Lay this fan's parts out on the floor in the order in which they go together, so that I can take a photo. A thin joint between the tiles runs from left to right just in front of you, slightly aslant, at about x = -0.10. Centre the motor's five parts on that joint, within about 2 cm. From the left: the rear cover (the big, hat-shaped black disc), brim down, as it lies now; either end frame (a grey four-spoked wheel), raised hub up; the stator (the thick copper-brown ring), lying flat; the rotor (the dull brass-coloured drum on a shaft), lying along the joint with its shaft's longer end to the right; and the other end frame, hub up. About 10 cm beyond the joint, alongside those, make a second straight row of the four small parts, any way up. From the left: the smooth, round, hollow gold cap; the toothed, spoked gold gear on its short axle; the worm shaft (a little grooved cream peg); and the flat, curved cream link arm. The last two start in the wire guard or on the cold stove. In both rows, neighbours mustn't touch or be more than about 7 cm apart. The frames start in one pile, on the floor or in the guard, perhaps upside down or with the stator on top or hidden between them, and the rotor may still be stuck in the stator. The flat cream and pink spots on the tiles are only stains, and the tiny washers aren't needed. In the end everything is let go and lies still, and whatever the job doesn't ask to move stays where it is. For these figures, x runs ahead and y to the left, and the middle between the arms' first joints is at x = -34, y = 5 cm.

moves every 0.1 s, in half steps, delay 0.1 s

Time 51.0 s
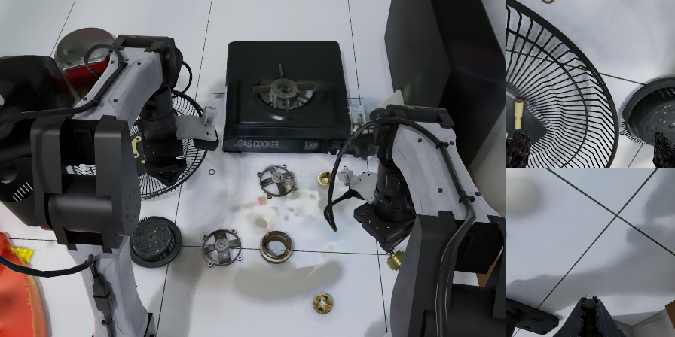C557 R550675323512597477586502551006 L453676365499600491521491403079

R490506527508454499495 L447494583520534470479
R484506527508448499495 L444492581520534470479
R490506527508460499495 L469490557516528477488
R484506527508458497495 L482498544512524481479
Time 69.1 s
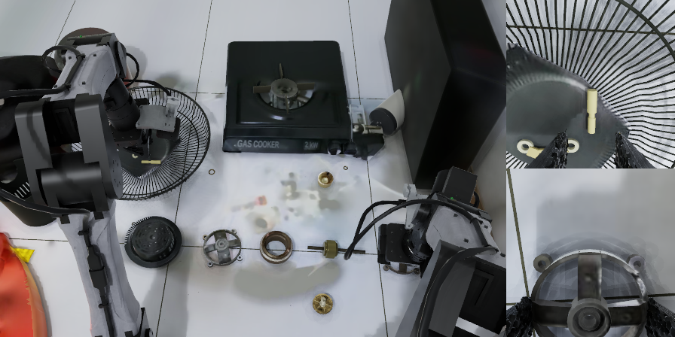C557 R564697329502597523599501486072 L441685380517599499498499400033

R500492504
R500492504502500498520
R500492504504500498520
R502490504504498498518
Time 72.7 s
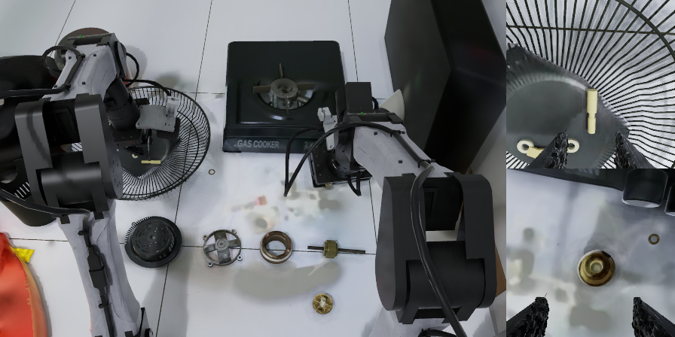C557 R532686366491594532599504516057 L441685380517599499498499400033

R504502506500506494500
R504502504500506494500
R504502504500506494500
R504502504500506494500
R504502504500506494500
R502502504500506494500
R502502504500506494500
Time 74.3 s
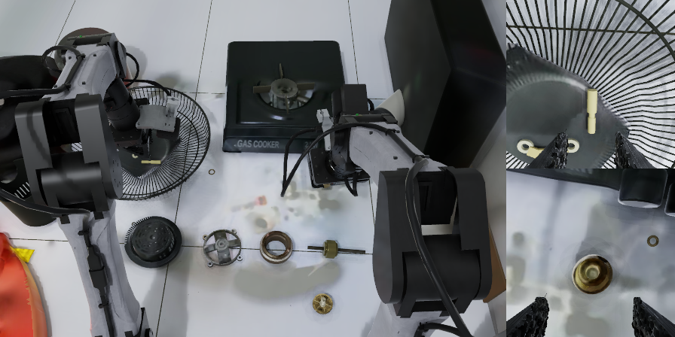C557 R533689368494595531599502513057 L441685380517599499498499400033

R499526514
R499524512
R498526506
R500526504
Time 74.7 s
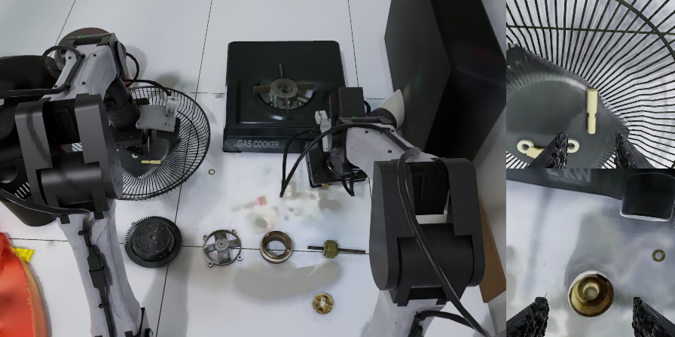C557 R533693370494595532599501513057 L441685380517599499498499400033

R500524502
R500524504
R500520500
R500516498
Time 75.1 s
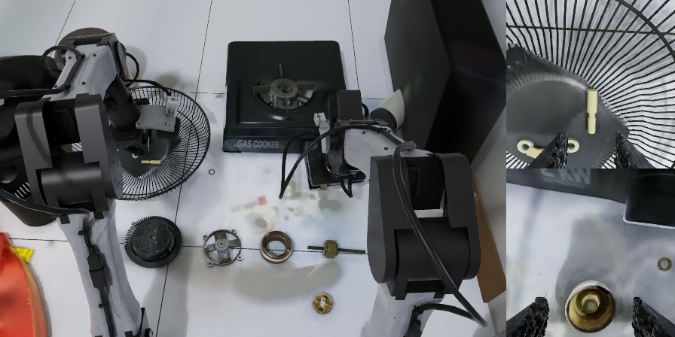C557 R532695371494594532599501513057 L441685380517599499498499400033

R500512496
R500512496
R500512496498500498460
R500512494498500498460
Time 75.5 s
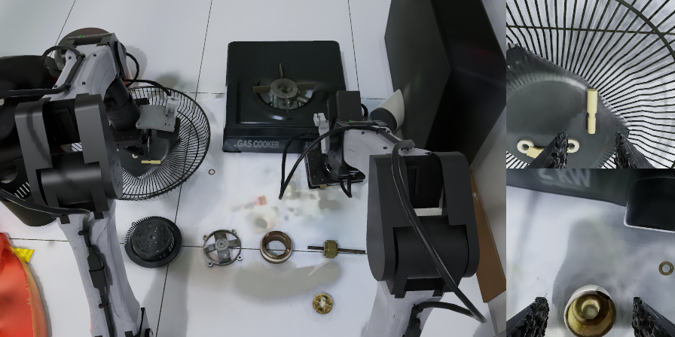C557 R532696372494594533599501513047 L441685380517599499498499400033

R502512494498500498463
R502510494498500498470
R500510494498500498470
R501510492498500498470
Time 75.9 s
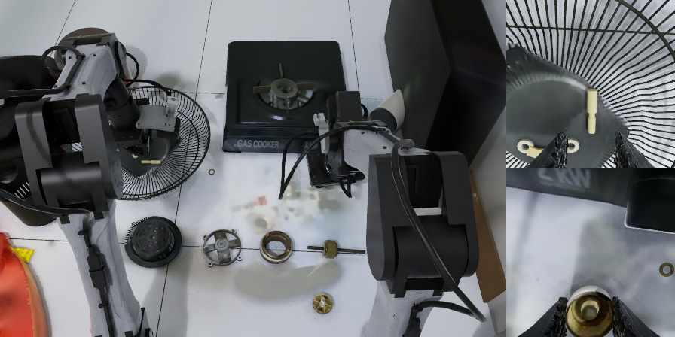C557 R532696372495594533599501513031 L441685380517599499498499400033

R501510492
R502510494
R501510492
R501510492
R501510492
R499510492
R499510492
R501510492
R501510492
R501510492
R501510492
R501510492
R501510492
R502478494
R500444494500500500490
R481416488500498500490
R461386485502494500490
R435394485506490500490
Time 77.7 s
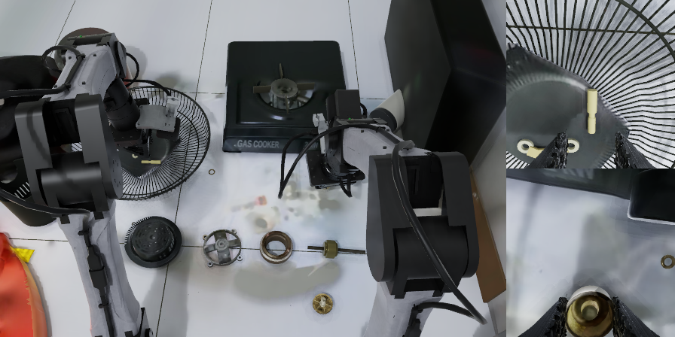C557 R531694370495595530599501514031 L441685380517599499498499400033

R420418482506488502490
R426452476502490502490
R428470474498492500490
R428472478500494500490
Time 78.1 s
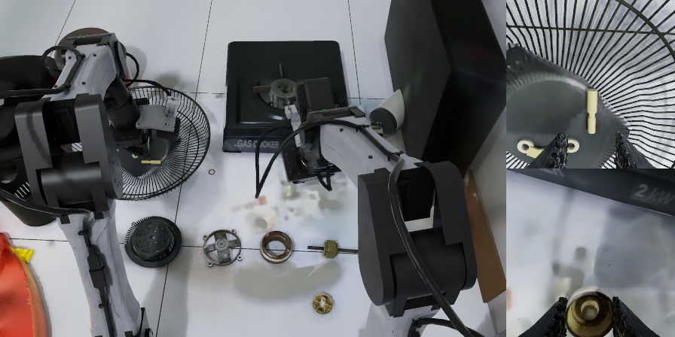C557 R518686368492595531597501523031 L441685380517599499498499400033

R430474480502494500490
R426474482502494502490
R426476484502494502490
R431478486502494502490
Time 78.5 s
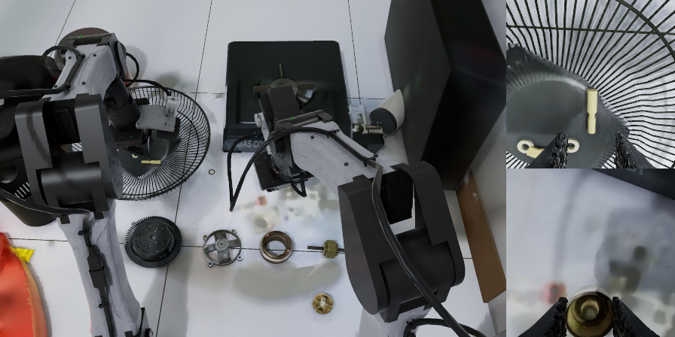C557 R505686364490595530596501529031 L441685380517599499498499400033

R427482488502492500490
R425486490502492500490
R427492492502494500490
R443506495500496500490
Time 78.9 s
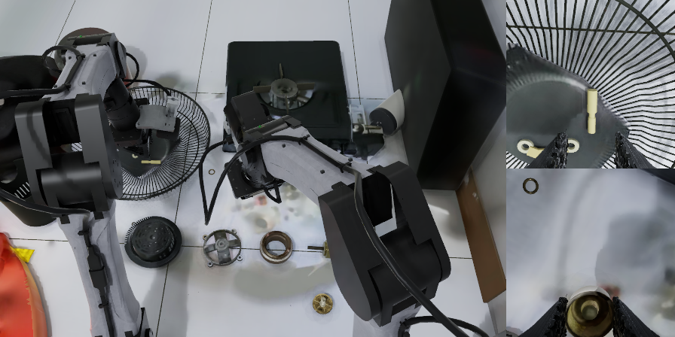C557 R492686361488595529593501536031 L441685380517599499498499400033

R462514501
R473516510
R477510514506502503490
R481502514506500503490
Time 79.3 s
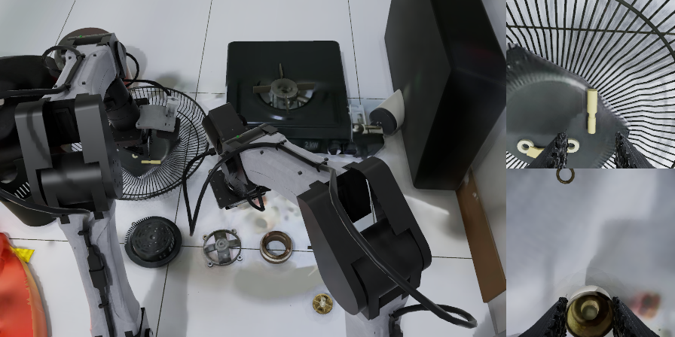C557 R486691358488596527592501538031 L441685380517599499498499400033

R489504513506500502490
R495510508
R498516506
R498518504
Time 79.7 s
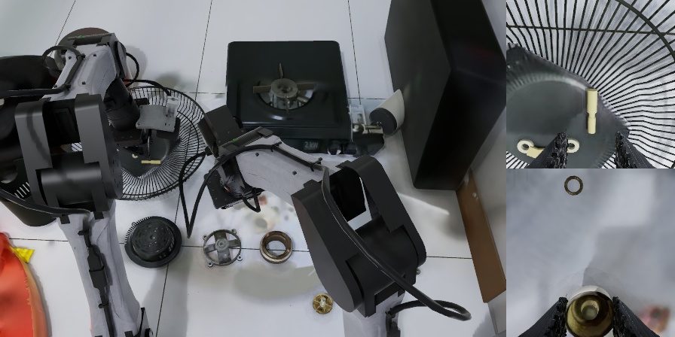C557 R484692359487595529592501539031 L441685380517599499498499400033

R498512504
R497510506
R497510506
R497506506
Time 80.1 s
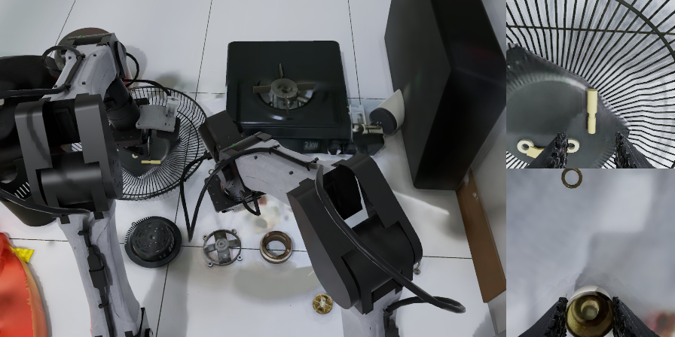C557 R484695359487595529592501539031 L441685380517599499498499400033

R498504504
R498498504
R498498504
hold
